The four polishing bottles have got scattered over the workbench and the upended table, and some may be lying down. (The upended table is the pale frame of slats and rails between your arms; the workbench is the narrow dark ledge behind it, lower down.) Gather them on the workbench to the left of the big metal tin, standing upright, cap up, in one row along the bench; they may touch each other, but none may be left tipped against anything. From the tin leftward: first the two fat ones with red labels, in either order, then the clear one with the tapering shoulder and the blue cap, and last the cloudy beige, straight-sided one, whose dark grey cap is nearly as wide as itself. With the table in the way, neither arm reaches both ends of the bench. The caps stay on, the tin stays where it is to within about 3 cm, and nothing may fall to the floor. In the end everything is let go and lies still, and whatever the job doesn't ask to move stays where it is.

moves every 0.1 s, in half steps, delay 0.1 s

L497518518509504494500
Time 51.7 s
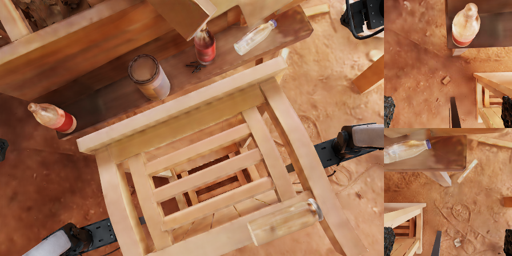C574 R588651360485587547594497535094 L359653278484589543594501533094

L494536533520508489500
L490568556535514481500
L486576576555518477500
L487576591574524478500
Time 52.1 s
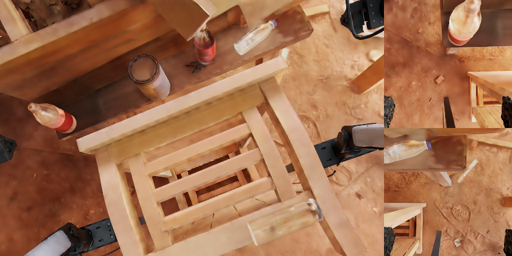C574 R588651360485587547594497535094 L357669281494589546594489533094

L488570601586532482500
L489552600587536490500
L488534594587538497500
L489520585584538505500
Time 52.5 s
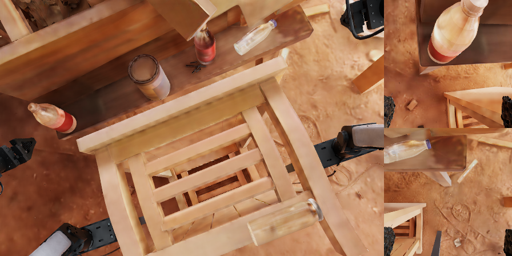C574 R588651360485587547594497535094 L356689290510571570592468520094

L491524572579538509500
L496520558574538513500
L497514549571538518500
L500510539569538524500
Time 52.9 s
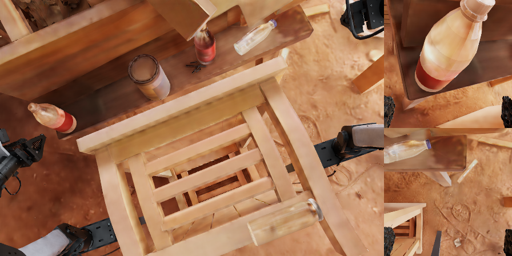C574 R588651360485587547594497535094 L355700296519552583593463502094

L501510530565536526500
L505510521563534529500
L506508516560534532500
L508504510555530533500
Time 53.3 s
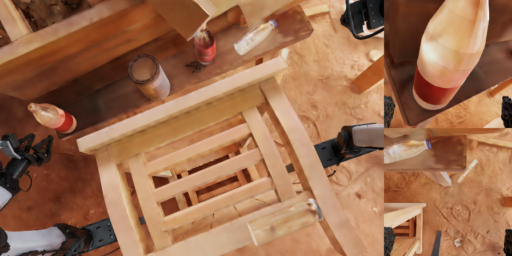C574 R588651360485587547594497535094 L354709300527534590594469483094

L507502507551528536500
L508496503543524533500
L509494501538520529500
L510488497528516522500
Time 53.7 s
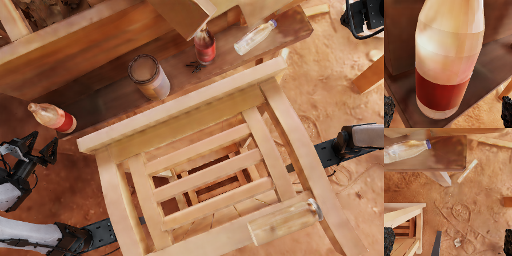C574 R588651360485587547594497535094 L354714302532520593594486470094

L511486495521514515500
L506486499513510509500
L499490504508506503500
L500496503504504501500
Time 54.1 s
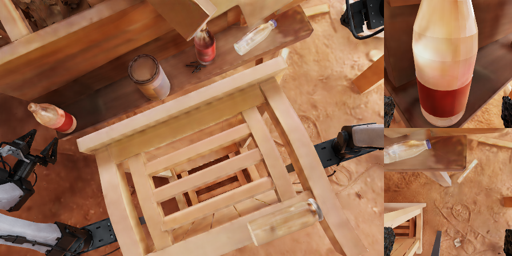C574 R588651360485587547594497535094 L354713302533516593594494467094

L500496503
L500494503
L502496501
L502496501
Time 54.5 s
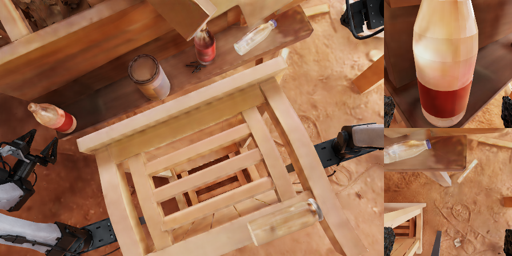C574 R588651360485587547594497535094 L354713302533516593594494467094

L502496501
L502496501
L502496501
L502496501
L502496501
L502496501
hold
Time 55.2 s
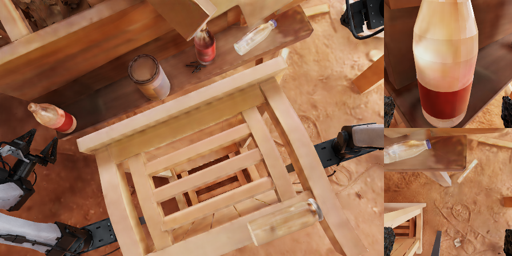C574 R588651360485587547594497535094 L354713302534515593594495466094

hold
hold
L501500523500500500500
L500502546499500504500
L508506576501498506500
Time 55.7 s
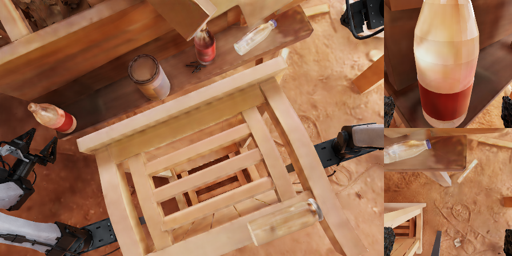C574 R588651360485587547594497535094 L354713303535514593594495466094

L518512596498496506500
L521516593498492503500
L513514582499488502500
L498508555499486502500
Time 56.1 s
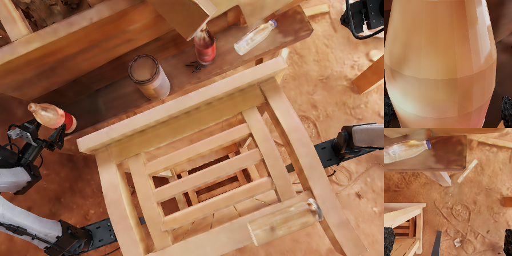C574 R588651360485587547594497535094 L360715318540515591592497460094

L486504534499484502500
L485502514499488502500
L490506503496490502500
L492506501496492502462
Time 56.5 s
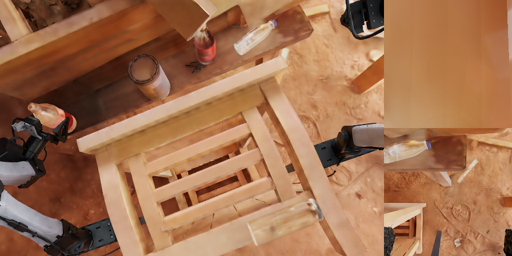C574 R588651360485587547594497535094 L360715321538515591593496462094

L492506501496492502462
L492506501496492502480
L493506500497494500483
L494506501497494500483
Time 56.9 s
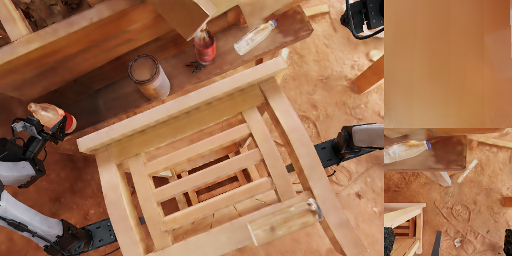C574 R588651360485587547594497535094 L360715322538515591593496463073

L494506501497494500483
R471512509504492508500 L498480489499498502490
R446526518507486517500 L498454474502500504490
R402550529512472528500 L525426478505508506490
R364558537522462538500 L549398486512516511490
R337562542531454546500 L592396508512520511490
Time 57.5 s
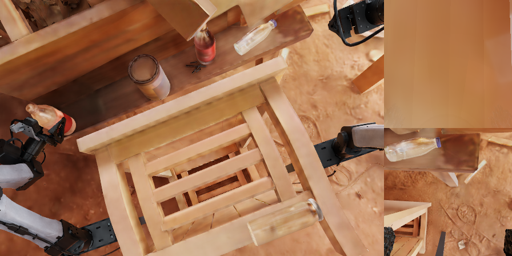C574 R578662362474586543589504545094 L361710319538516591592494462073

R322558549538452554500 L627414521505522506490
R328546551541454556500 L660422543505528503490
R335536551544458555500 L661420563506526502490
R347520547544460553500 L650422575509520501490
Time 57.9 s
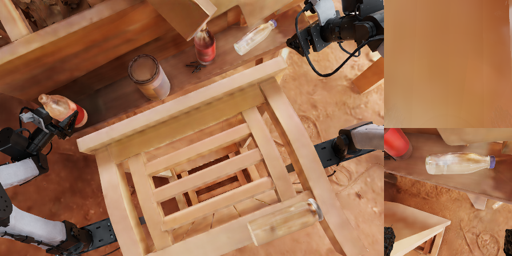C574 R557678364451577541577515563094 L383701324554514583584497446073

R355520543542462551500 L637416586513514502490
R365518533540464547500 L621422589514506500490
R372514523540464547500 L608436590512500496490
R378506515541466546500 L576454583513492495490
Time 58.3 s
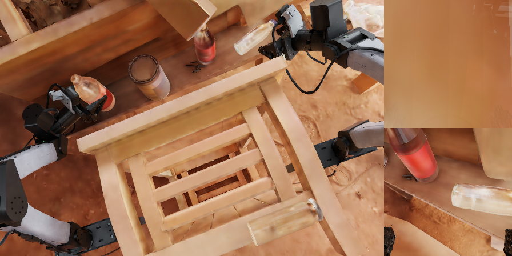C574 R536692368430559539559518578094 L412691337568510573573500432073

R384504512541468546500 L553462574515486496490
R392500508542470544500 L520468558519484497490
R397498504542472544500 L502460553526484498490
R407494504544474545500 L488466548527484499490
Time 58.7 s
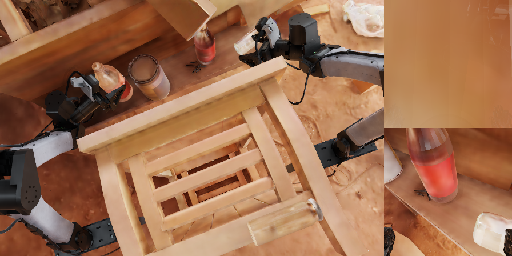C574 R521702369417543536546515588094 L422694344568511572573497431073

R412492504544476545500 L486472544526486501490
R419474514548480546500 L488464535526488501490
R421454523550482547500 L489454526526490501490
R432440523548486546500 L491442520526492501490
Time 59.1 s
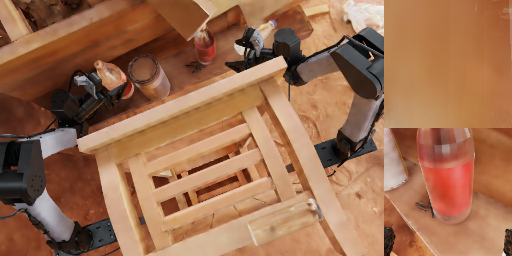C574 R510710371409527533537509593094 L421699347566511574575497434073

R443434522543488543500 L491438520526492501490
R464442506533490533500 L492440519526492501490
R474452499523492523500 L493442517524492500490
R488470499515498513500 L491498506503494502490
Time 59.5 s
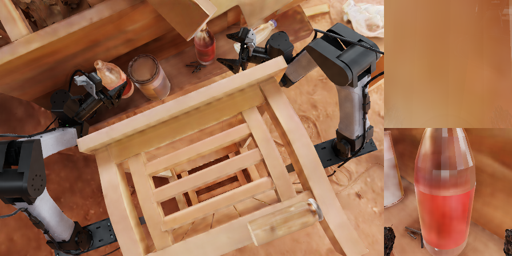C574 R505706375406509534534499594094 L421698347566509574575498434073

R497488500508502506500 L490556493483494503490
L490554493483494503490
L492540494488496504490
L492510497498496503490
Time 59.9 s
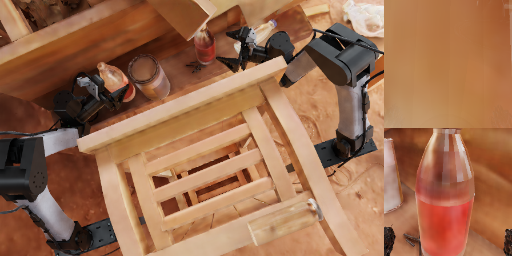C574 R505705375406507534534498594094 L421704346566515573575492434073

L492488501505496503490
L492484504508496503490
L492484504508496503490
L492482504509496504490
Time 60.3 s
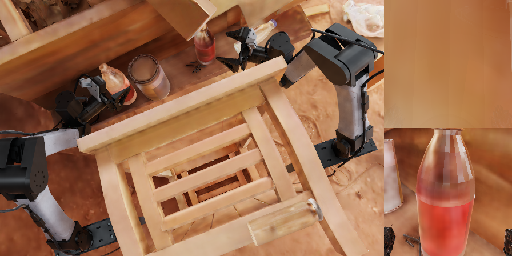C574 R505705375406506534534497594094 L421707346566518573575490434073

L492482504509496504490
L492482504509496504490
L492482504509496504490
L492482504509496504490
